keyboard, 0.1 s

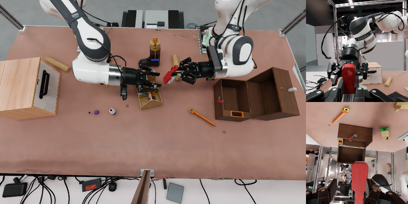R 27 568 305, 94 33 6, -8 5 100, 58. L 97 534 329, -100 -4 -9, -9 4 100, 22. Camera 936, 0 95 32, 100 0 0

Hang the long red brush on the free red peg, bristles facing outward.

R> a2 r1 L> a2 f12 w6 l2 x22
